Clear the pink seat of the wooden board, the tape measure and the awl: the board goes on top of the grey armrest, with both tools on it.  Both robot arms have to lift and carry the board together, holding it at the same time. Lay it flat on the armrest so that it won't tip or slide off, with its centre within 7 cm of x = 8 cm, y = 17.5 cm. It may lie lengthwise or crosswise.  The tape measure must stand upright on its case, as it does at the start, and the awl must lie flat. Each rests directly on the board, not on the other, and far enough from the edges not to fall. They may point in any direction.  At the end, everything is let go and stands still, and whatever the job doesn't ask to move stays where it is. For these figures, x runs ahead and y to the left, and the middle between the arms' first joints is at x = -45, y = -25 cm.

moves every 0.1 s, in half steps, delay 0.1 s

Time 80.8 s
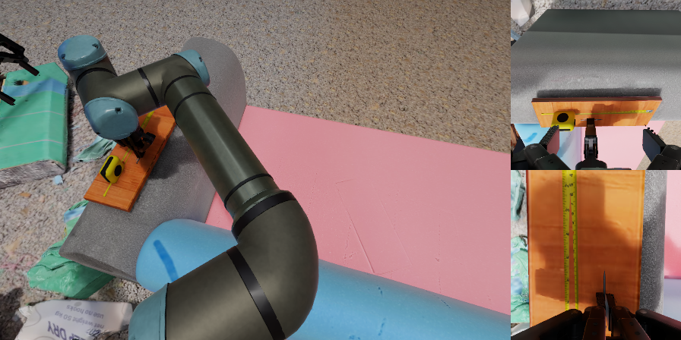C561 R422665354499600495597500475004 L369623373560579484525500597087

hold
R500498500500500500517
R500498500500500500517
R500496500500500500517
R500496500501500502505
R500494500
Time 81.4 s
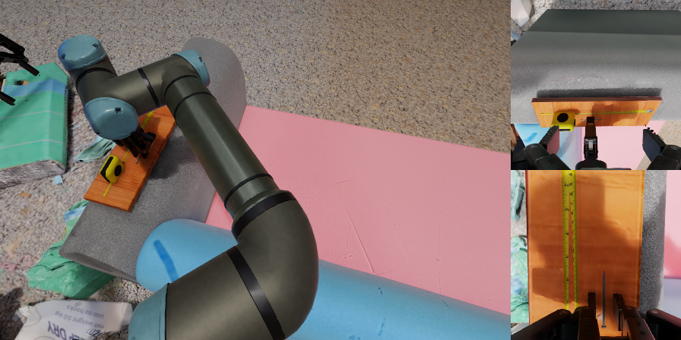C561 R422665354499600495597500475021 L369623373560579484525500597087

R500494500
R502480504
R502470504
R501460502
R499458503
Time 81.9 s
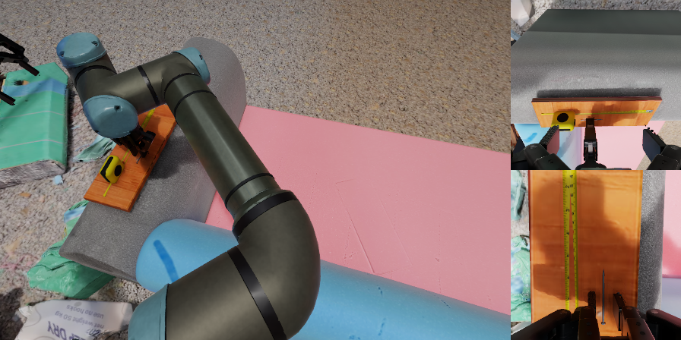C561 R422663354498600495597500475021 L369623373560579484525500597087

R499458503
R499458503
R502470499
R500478500
R500488500
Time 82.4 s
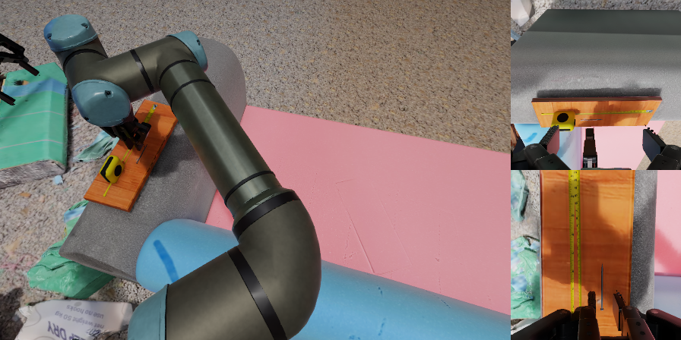C561 R422654354498600495597501475021 L369623373560579484525500597087

hold
hold
R499496503
R499496503
hold
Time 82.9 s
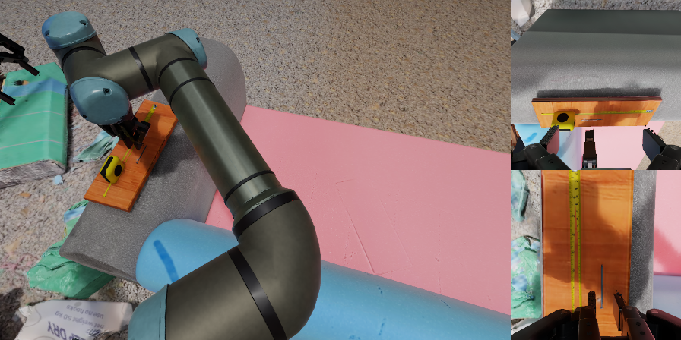C561 R422653354498600496597501475021 L369623373560579484525500597087

R502504499
R502504499
hold
hold
hold
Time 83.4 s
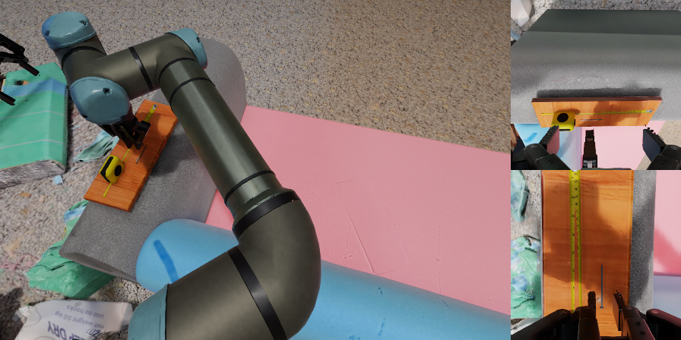C561 R422654354498600495597501475021 L369623373560579484525500597087

hold
R512492505502502499500
R544478517502510499500
R592458529502520499500
R635440535504530498500
R662434530504534498500
R669436518505536497500
R660446504504534498500
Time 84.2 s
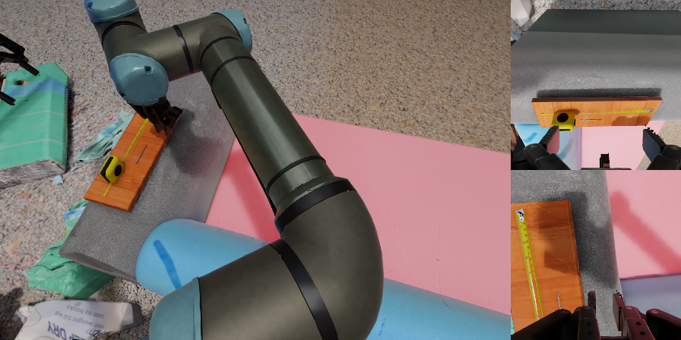C561 R447644360499600498591500458021 L369623373560579484525500597087

R632458493504528498500
R588472493502518499500
R540486496502508499500
R511494499
hold
